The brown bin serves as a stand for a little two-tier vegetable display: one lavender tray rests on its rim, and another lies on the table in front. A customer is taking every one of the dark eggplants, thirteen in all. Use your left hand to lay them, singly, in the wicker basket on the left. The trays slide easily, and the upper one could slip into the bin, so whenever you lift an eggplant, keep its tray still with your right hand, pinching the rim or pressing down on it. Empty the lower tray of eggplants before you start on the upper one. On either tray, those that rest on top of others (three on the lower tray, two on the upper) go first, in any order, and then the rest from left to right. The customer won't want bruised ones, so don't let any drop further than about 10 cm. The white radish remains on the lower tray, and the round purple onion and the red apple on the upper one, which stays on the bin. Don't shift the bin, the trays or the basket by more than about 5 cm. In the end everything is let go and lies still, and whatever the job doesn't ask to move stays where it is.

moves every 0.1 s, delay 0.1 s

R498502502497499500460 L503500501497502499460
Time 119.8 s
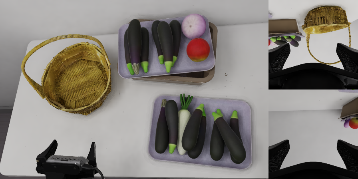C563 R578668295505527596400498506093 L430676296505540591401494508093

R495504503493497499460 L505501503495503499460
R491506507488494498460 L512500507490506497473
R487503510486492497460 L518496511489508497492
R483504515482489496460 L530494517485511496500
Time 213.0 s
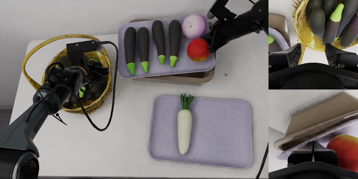C563 R524692378440576524447484416000 L444678355499581558400501496051

L552490520
L545494520500500500500
L534496520
L528497520501500500500
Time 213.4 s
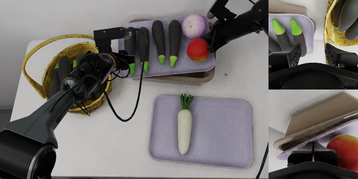C563 R524692378440576524447484416000 L459677362499581559400501497051

L519497517
L514497513
L507497507
L503496503
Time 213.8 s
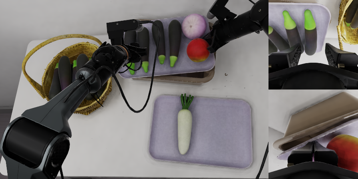C563 R524692378440576524447484416000 L464678366500581559400501497051

L500496501
L499496501
L500496501
L500496500
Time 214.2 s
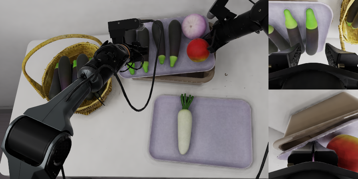C563 R524692378440576524447484416000 L464678366499581559400501497051

L500497500
L500498500
L500498500
hold
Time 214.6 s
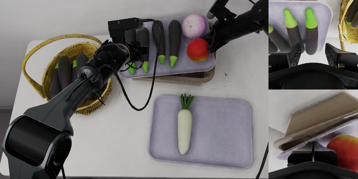C563 R524692378440576524447484416000 L464677366499581559400501497051

hold
L500506506501500500493
L501514512501500500493
L501523514
L501528513
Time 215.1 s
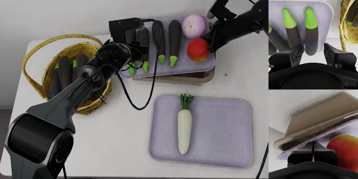C563 R524692378440576524447484416000 L465681368498581559400500497045

L501525510
L500521508
L499514505
L498509502
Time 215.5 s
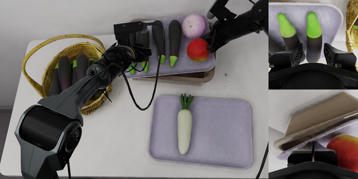C563 R524692378440576524447484416000 L466687371499580560400500497045

L497505501
L497505500
L497505500
L497505500
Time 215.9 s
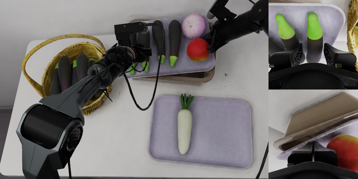C563 R524692378440576524447484416000 L466687371499580560400501497045

L497504500
L497503500
L499501500
hold
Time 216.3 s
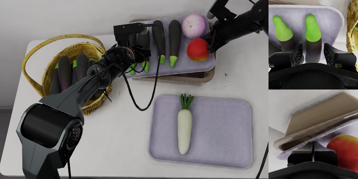C563 R524692378440576524447484416000 L465688371499580560400501497045

hold
hold
L500500500500500500469
L500500500500500500469
L500500500500500500482
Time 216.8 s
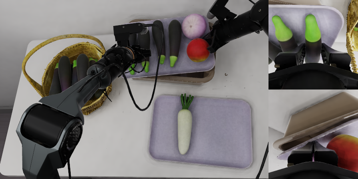C563 R524692378440576524447484416000 L465688371499580560400501497031

L500500500500500500484
L500500500500500500484
L500500500500500500484
L500492499
L500484499
L499476494
L499468490
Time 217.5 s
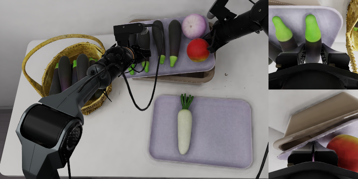C563 R524692378440576524447484416000 L465687370498581559400500497030

L499463477499500500490
L500463464498502500490
L497472443496502501490
L497480429494503501490
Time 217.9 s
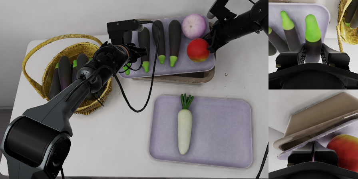C563 R524692378440576524447484416000 L463676361499581558400500498030

L491489427494501501490
L485494430494500501490
L476500444495496500490
L469504457495494499490
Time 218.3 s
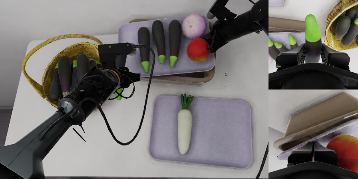C563 R524692378440576524447484416000 L456673337497585552400497498030

L463509480497491499490
L459512497499490499490
L463514518501492500490
L468515534503494500490
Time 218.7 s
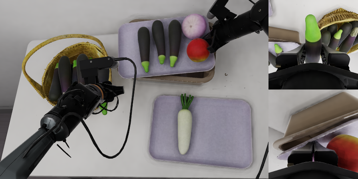C563 R524692378440576524447484416000 L444677335492586550401498488030

L477517542503497500490
L483516546504498500490
L489514543505500501490
L492514539504501501490
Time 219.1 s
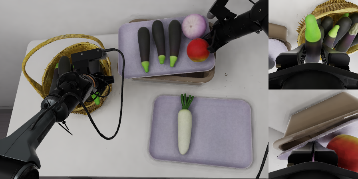C563 R524692378440576524447484416000 L437685348490586550401498484030

L495514531504500500490
L496515525503500500490
L499514517
L500512512
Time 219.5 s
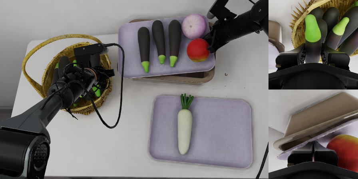C563 R524692378440576524447484416000 L436691356490584553401498485030

L500509505
L499507502
L499506499
L499504499
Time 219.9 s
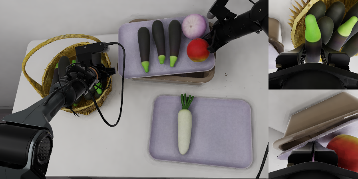C563 R524692378440576524447484416000 L436692357490584554401498485030

L499502499
L499502499
L499502499
L499502499
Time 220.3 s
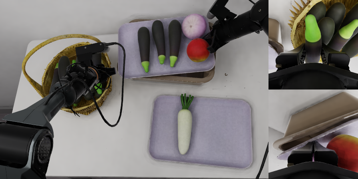C563 R524692378440576524447484416000 L436693357490584554401498485030

L499502499
L499502499
hold
hold
L499501499500500500523
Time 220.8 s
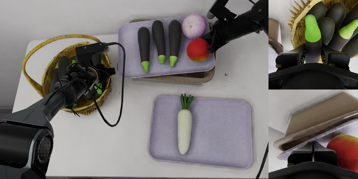C563 R524692378440576524447484416000 L436693357490584554401498484030

L499500500500500500523
L499494498500500500516
L500484497
L506471494
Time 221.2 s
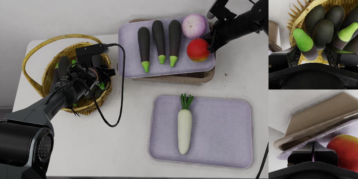C563 R524692378440576524447484416000 L436694356489585552401497484051

L513457493501501499500
L532454499502503498500
L551456506503505498500
L567465516505506497500
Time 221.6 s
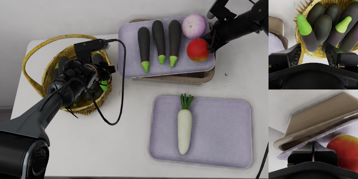C563 R524692378440576524447484416000 L445682356491585552401497487051

L573472524505506497500
L568482530505506498500
L560488532505506499500
L548490529505505499500
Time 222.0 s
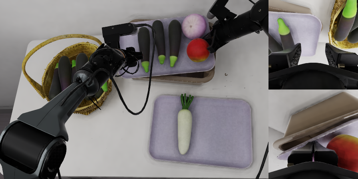C563 R524692378440576524447484416000 L466679365496583555400499493051

L540490526505504499500
L531490520505503499500
L525490516505503499500
L517490509504502500500
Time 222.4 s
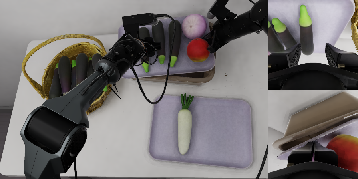C563 R524692378440576524447484416000 L474679370497582558400500496052

L511490505503502500500
L507489502
L506489502
L506489502
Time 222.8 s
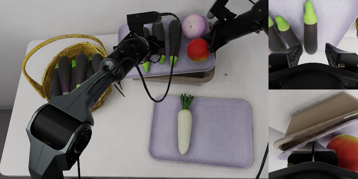C563 R524692378440576524447484416000 L476679371497581558400499496052

L506489501
L506491501
L504493500
L502494500
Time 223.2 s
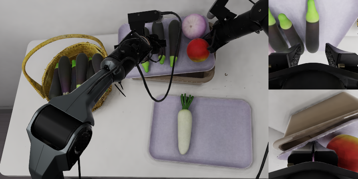C563 R524692378440576524447484416000 L477678372498580559400500497052

L501495500
L500497500
hold
hold
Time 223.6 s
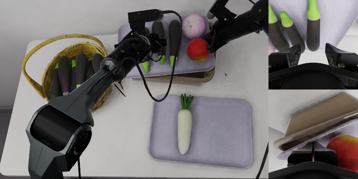C563 R524692378440576524447484416000 L477677372498580560400500497052

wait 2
L500508500
L501517500
L501526500
L501533500
L501533500
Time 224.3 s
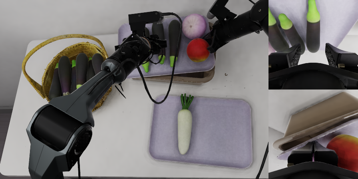C563 R524692378440576524447484416000 L477681372498579561400499497052

L501530500
L501520500
L501513500
L501509499
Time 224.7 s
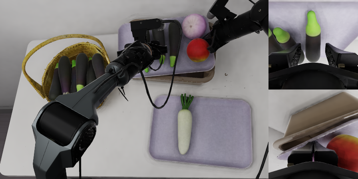C563 R524692378440576524447484416000 L477686372498579561400499497052

L501509499
L501509499
L500508499
L500505499
